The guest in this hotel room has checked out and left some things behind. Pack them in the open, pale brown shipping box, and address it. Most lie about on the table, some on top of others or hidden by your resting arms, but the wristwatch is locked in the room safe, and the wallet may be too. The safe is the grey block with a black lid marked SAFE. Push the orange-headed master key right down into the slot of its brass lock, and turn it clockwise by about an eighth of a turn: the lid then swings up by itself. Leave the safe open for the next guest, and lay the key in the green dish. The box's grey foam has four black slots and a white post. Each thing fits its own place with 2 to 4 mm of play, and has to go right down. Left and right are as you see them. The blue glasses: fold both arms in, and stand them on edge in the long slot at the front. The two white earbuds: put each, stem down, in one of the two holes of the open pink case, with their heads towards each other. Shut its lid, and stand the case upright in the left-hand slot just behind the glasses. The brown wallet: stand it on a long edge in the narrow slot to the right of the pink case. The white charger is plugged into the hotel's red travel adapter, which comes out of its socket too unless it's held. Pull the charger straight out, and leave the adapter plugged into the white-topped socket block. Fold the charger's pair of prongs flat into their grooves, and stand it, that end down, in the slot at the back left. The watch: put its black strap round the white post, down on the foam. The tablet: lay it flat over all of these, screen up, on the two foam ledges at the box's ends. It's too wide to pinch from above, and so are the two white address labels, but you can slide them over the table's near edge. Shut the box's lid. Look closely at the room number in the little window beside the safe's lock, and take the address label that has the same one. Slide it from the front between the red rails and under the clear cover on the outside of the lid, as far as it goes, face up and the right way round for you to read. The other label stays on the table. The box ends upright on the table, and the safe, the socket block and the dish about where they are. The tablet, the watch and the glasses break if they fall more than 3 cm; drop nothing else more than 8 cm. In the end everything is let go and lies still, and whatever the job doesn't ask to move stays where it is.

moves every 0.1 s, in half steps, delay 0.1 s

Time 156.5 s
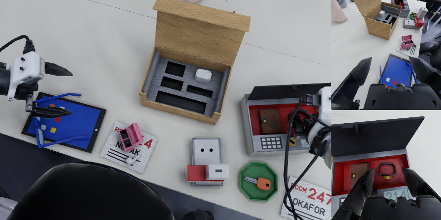C572 R577657295503577563600502494055e564608228 L455644303582557506512493401082e413622257

R496494508
R494494508
R496494508
R498496505
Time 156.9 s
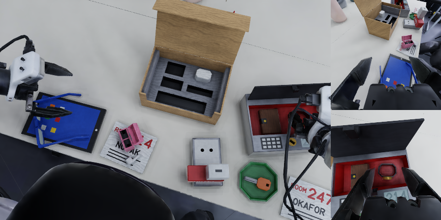C572 R577657296503577564600502494055e564608229 L455644303582557506512493401082e413622257

R497498503
hold
hold
hold
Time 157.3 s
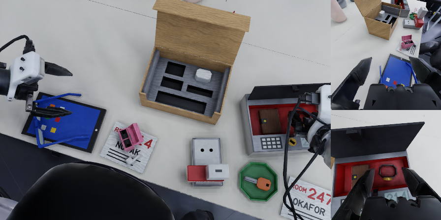C572 R576657296502577564600502494055e564608229 L455644303582557506512493401082e413622257

hold
R500510500
R500518500
R504524499
R506520494
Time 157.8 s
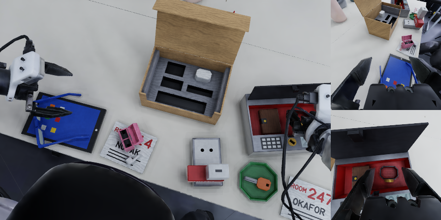C572 R576657297502576565600502495055e564609229 L455644303582557506512493401082e413622257

R506520492
R504520492
R504522494
R502520495
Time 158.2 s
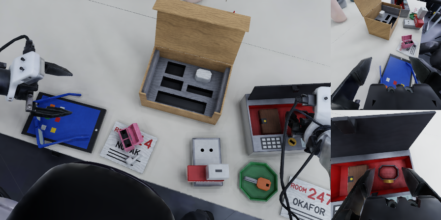C572 R576660297502576565600502494055e564610229 L455644303582557506512493401082e413622257

R504518492
R504516492
R502512493
R502510493
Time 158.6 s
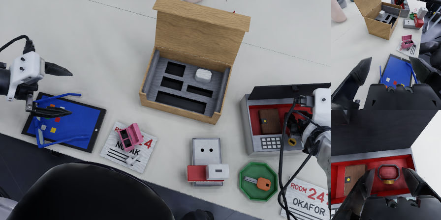C572 R576662297503576565600501494055e563611230 L455644303582557506512493401082e413622257

R502508493498502501460
R502508493498502501460
R502506495498500501460
R502506493498500501460
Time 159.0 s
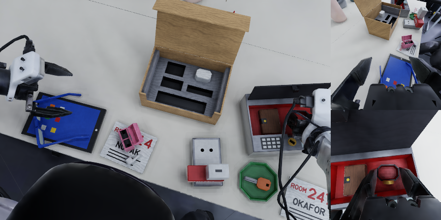C572 R576662297503575566600501494044e563611229 L455644303582557506512493401082e413622257

R502506493498502501460
R502506495
R500506494
R502506493
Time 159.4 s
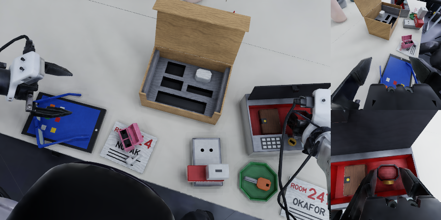C572 R576662297503575566600502494044e563611229 L455644303582557506512493401082e413622257

R501506496
R502506495
R502506495
R499504496
R501504496
R499504496
R501504496
R501504497
R501504497
R501504497
R499504498
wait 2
R499486498
R499468498
R498452501
R496436512
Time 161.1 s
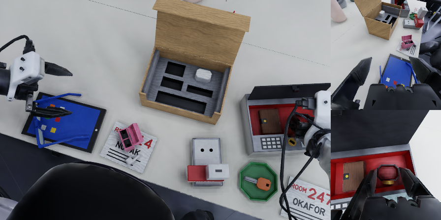C572 R577661294503579562600502493044e564610228 L455644303582557506512493401082e413622257

R486430515508498499490
R473426520513498500490
R445432517515500499490
R427438515515502499490
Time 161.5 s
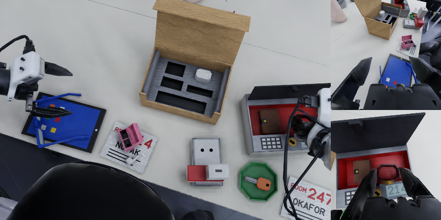C572 R574655292505580560600501491044e565607227 L455644303582557506512493401082e413622257

R416444514515502501490
R416444525515504501490
R416448531515506501490
R413452537515506501490
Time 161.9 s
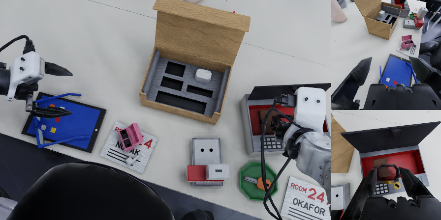C572 R562652292507580560599500489044e565608226 L455644303582557506512493401082e413622257

R414452545515506501490
R418454550515508501490e459568565
R422460548511510502490e426600581
R433458545512510504490
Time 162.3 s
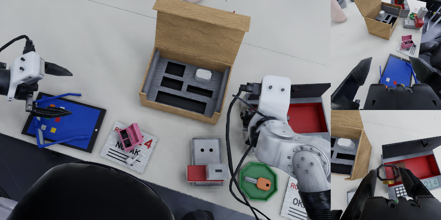C572 R546649297508579561599500487044e560615234 L455644303582557506512493401082e413622257

R461454547512516498490
R456460551509516497490
R456466545509510501490
R456474549507510502490
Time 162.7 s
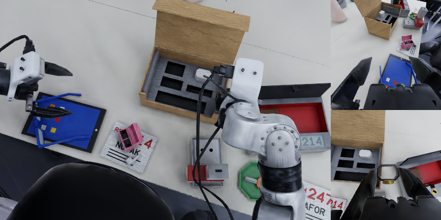C572 R535646304512577562598500482044e547626245 L455644303582557506512493401082e413622257

R457476559508510499490
R457476559509508501490
R468482554509508501490
R469482551509508501490
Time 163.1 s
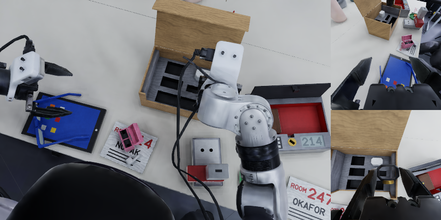C572 R528646312515578561597499477044e541624253 L455644303582557506512493401082e413622257

R475478543509504501490
R479484537509504501490
R480488534510504503490
R480488533511504502490
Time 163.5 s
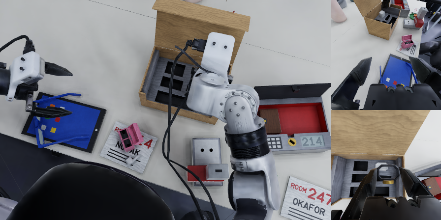C572 R526647316516578560597499475044e538623256 L455644303582557506512493401082e413622257

R485486529511502502490
R487486524511500502490
R486486522511500502490
R486484520513500502490
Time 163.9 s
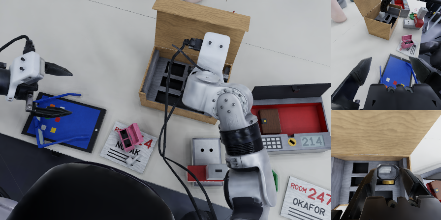C572 R525651318517579559597499474044e536623256 L455644303582557506512493401082e413622257

R486488520511500502490
R487490517511500502490
R487484517511500502490
R486482515510500503490
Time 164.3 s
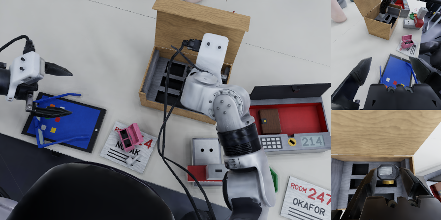C572 R525652319517578561596499474044e536623256 L455644303582557506512493401082e413622257

R488482513508498504490
R487482511508498504490
R487482511508498504490
R488482513507498502490
R487484511507498502490
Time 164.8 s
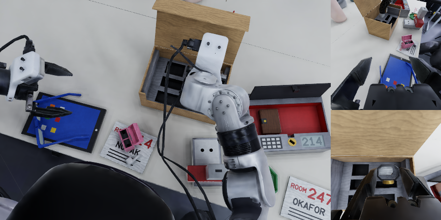C572 R524652319517577561596499474044e536623256 L455644303582557506512493401082e413622257

R493484509507500502490
R498486507506502500490
R500488506
R501492504
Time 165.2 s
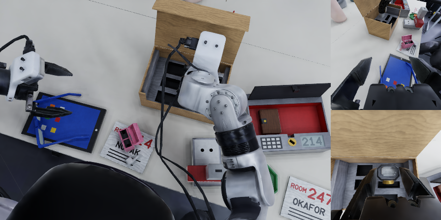C572 R523651320516576563597501474044e536623256 L455644303582557506512493401082e413622257

R501496502
hold
hold
R504502501508500497490
R509506501513502495490
